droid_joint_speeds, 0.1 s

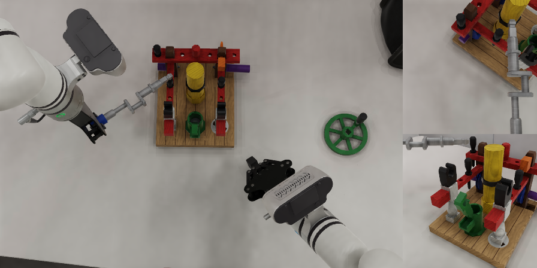R joints 16 93 -158 -97 -29 27 75, 334 -57 59, 60 50 -62, 64 -77 0, 0. L joints -47 -74 122 91 105 83 180, 352 206 155, 9 -11 -99, -75 -66 1, 15. Camera 105 10 1018, 27 3 -96, 10 -99 0

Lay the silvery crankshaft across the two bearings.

[0.00, 0.00, 0.00, 0.00, 0.00, 0.00, 0.00, 1.00, -0.32, -0.10, -0.15, -0.17, -0.19, 0.34, 0.65, 1.00]
